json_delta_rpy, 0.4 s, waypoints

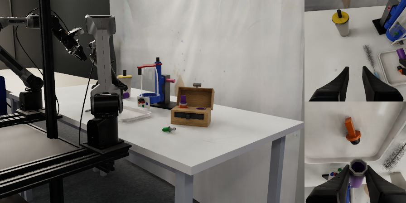R 293 54 81, 52 16 -84, -16 98 9, 28. L 245 278 248, 67 -4 -74, -9 -100 -3, 25. Camera -523 -1103 349, 65 73 -20, 75 -66 0

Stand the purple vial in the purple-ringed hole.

{"right": {"position": {"x": -11.1, "y": -18.9, "z": 48.2}, "rotation": {"roll": 23.3, "pitch": 9.9, "yaw": -15.7}, "grip": 0.00}, "left": {"position": {"x": 0.1, "y": -0.2, "z": -0.2}, "rotation": {"roll": 0.0, "pitch": 0.0, "yaw": -0.1}, "grip": 0.26}}
